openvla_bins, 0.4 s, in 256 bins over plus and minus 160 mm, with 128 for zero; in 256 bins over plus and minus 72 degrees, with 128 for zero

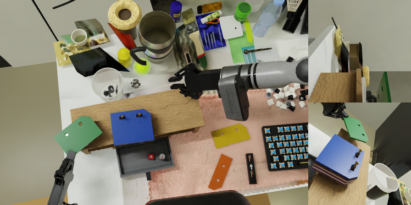R 53 -50 860, -81 3 59, -29 -89 -36, 15. L -209 134 859, 26 -93 26, -1 -27 -96, 4. Camera 989, 0 -27 -96

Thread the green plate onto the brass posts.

129 128 129 128 128 128 62 171 101 90 124 131 155 0
